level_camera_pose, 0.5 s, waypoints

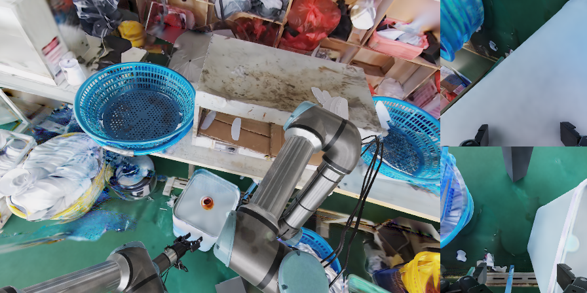R 310 1113 355, 1 100 0, -98 1 19, 87. L 45 1327 269, 67 42 62, -70 63 33, 88. Camera 1703, 11 83 55, 99 -13 0
R577778339501600500402501519087 L511832317567542562430563533088

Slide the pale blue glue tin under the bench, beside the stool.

R577778339501600500402501519088 L514831321565541564429563532088
